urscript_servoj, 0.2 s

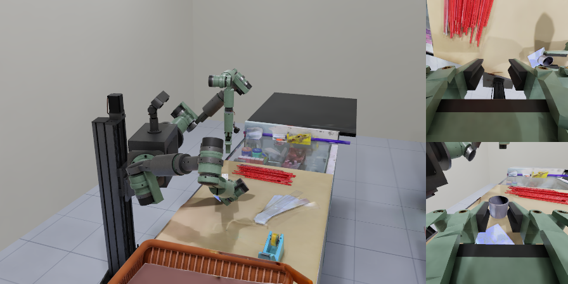R joints 19 41 -34 -118 49 -24 38, 389 -84 71, -9 96 -26, 100 9 0, 29. L joints -47 77 -3 -87 -136 93 -100, 389 80 172, 0 0 -100, 9 -100 0, 41. Torso joints 482. Base. Head 0 41. Camera 526 -1634 835, -12 93 -34, 99 12 0
servoj([0.3386, 0.7100, -0.5991, -2.0626, 0.8590, -0.4200, 0.6667]) # right
rq_move(157) # right
servoj([-0.8277, 1.3390, -0.0450, -1.5220, -2.3715, 1.6191, -1.7462]) # left
rq_move(117) # left
set_torso([0.482])
set_base([0.000, 0.000, 0.0000])
set_head([0.0003, 0.7205])

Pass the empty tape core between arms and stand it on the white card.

servoj([0.2874, 0.6757, -0.6270, -2.0659, 0.8251, -0.4499, 0.6240]) # right
rq_move(172) # right
servoj([-0.8363, 1.2615, -0.0584, -1.5906, -2.3835, 1.6345, -1.7522]) # left
rq_move(113) # left
set_base([0.000, 0.000, -0.0004])
set_head([0.0002, 0.7188])
